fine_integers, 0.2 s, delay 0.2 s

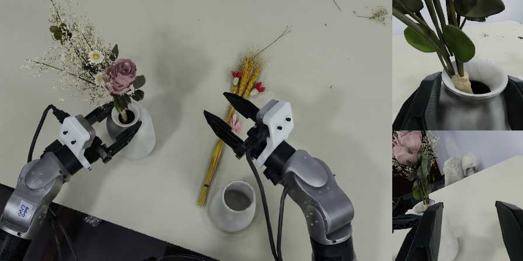R 346 55 229, 41 91 -1, 88 -40 -25, 41. L 311 200 160, 87 -49 -5, -49 -87 0, 46. Camera 89 5 926, 29 10 -95, 32 -95 0
34633,5503,22900,-15872,-7571,-13257,4149,31071,19992,16021,19839,-5170,18898,4603

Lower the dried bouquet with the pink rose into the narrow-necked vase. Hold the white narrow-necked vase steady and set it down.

36056,5511,20822,-18320,-6831,-12814,4154,28129,26125,16114,20527,-3842,19822,48
